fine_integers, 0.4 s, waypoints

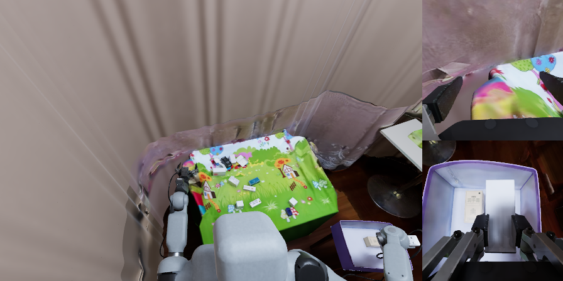R 95 -863 74, -4 -50 -86, -100 10 -1, 27. L 664 204 158, 95 -14 -26, -14 -99 1, 100. Camera -63 73 1290, 62 -2 -78, -6 -100 -3
9498,-86324,7412,18199,-20095,4976,2731,66434,20415,15792,24209,-1630,18460,10040

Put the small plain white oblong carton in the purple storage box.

8436,-90116,-1612,18153,-20119,4929,0,66434,20415,15792,24209,-1630,18460,10040
